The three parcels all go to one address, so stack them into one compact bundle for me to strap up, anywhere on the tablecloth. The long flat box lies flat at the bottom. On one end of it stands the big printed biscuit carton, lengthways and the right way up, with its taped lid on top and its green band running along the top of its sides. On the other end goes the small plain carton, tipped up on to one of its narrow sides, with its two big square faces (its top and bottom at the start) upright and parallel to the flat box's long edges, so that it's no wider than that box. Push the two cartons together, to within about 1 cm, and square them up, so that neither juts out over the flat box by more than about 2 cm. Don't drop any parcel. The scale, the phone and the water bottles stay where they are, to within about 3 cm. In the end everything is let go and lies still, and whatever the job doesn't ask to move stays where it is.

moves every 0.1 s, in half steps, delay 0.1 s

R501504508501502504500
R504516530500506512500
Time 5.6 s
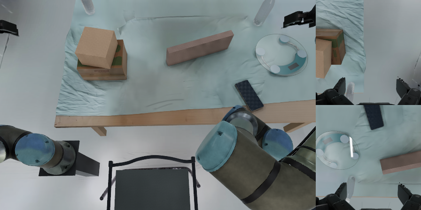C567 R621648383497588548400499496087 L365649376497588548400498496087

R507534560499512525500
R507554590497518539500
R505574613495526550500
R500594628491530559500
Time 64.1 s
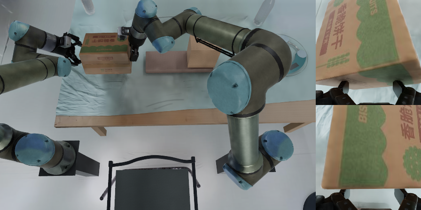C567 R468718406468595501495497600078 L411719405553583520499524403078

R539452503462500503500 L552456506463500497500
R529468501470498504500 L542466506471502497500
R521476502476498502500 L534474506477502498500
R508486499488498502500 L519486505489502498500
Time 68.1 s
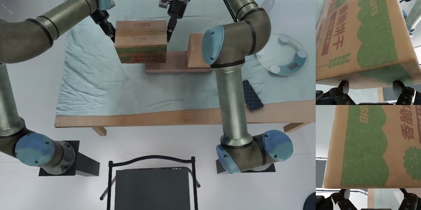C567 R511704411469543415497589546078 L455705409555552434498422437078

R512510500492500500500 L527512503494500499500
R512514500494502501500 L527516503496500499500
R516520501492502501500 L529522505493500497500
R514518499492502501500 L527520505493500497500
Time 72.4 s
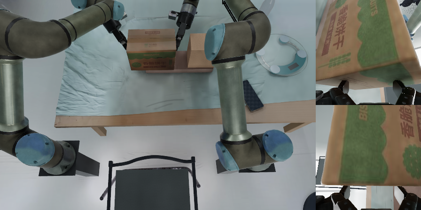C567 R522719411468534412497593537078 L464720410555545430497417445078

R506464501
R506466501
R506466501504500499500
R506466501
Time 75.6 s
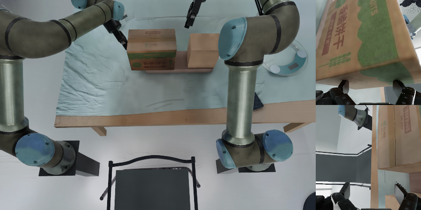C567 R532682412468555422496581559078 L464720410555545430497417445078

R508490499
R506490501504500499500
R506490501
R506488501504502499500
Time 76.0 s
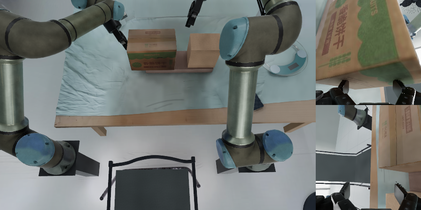C567 R533681412468556423496580560078 L464720410555545430497417445078

R506490499
R506492499
R504494499502500502500
R504492499
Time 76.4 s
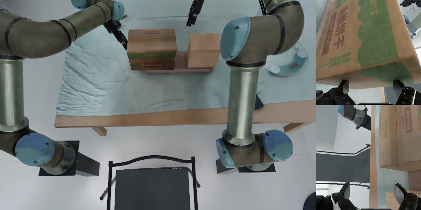C567 R534680412468557424497579561078 L464720410555545430497417445078

R504492499
R504492499
R504492499502500500500
R504490501
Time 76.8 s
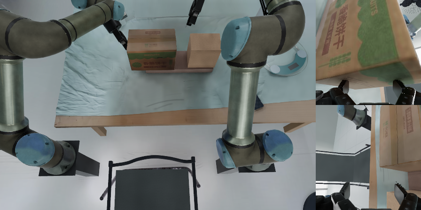C567 R534679412468558425496579562078 L464720410555545430497417445078

R506492501
R506492499502500500500
R506494499
R502496500
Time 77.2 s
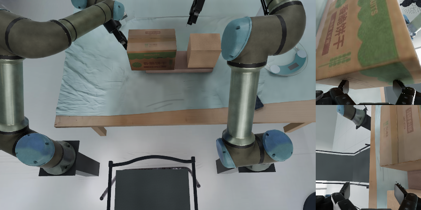C567 R535678412468559425496578563078 L464720410555545430497417445078

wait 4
L514502501
L527502501
L535502502
L533502502
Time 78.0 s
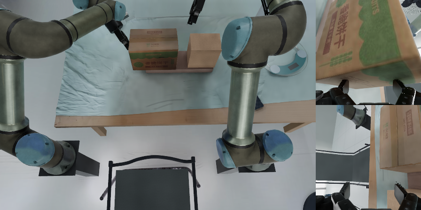C567 R535678412468559426496578563078 L468720410555545430497417445078

L531502502
L529500501
L527500501
L523500502
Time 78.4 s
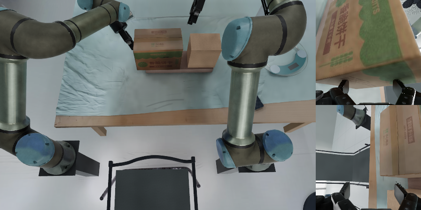C567 R535678412468559426496578563078 L472720410555545430497417445078

L521502502
L519502503
L519502503
L516500501
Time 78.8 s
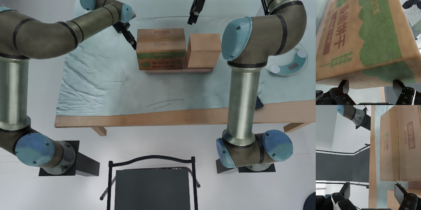C567 R535678412468559426496578563078 L476720410555545430497417445078

L514500501
L512500500
L511500502
L511502502
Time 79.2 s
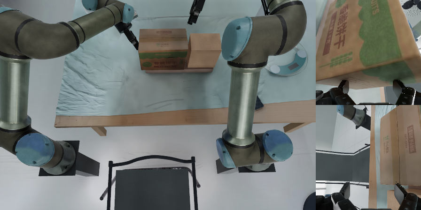C567 R535678412468559426496578563078 L478720410555545430497417445078

L511502502
L510500500
L510500500
L508500500
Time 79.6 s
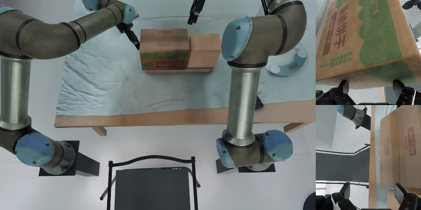C567 R535678412468559426496578563078 L479720410555545430497417445078

L509500502
L509500502
L509500502
L508502500
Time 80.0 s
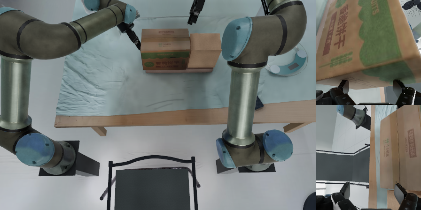C567 R535678412468559426496578563078 L480720410555545430497417445078

L508502500
L508502500
L506500501
L508500500
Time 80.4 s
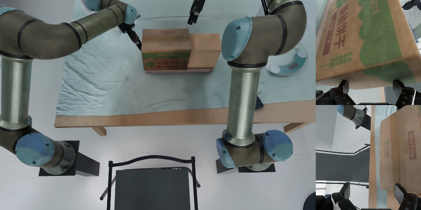C567 R535678412468559426496578563078 L481720410555545430497417445078

L509500502
L509502502
L504502501
hold
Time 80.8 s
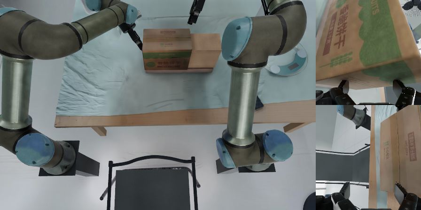C567 R535678412468559426496578563078 L482720410555545430497417445078

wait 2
L492500500
L480500500
L472474501
L472448501
L476404501
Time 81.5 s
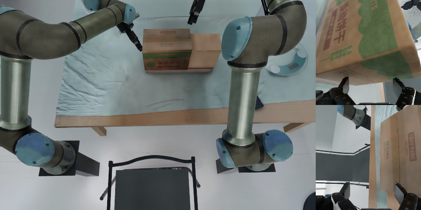C567 R535678412468559426496578563078 L478716410555544429497416445077

L478382500
L482364501
L486364501
L488364502
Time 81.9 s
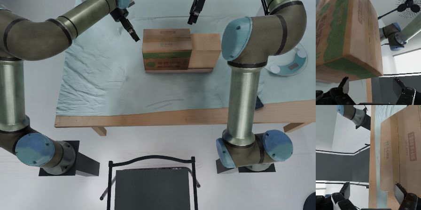C567 R535678412468559426496578563078 L475694410555544429497416445077

L490364500
L492386501
L494408499
L494450501
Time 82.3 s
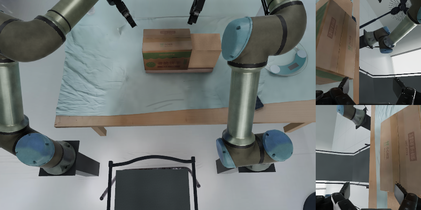C567 R535678412468559426496578563078 L474673410555544429497416445077

L496476501
L498496500
hold
hold
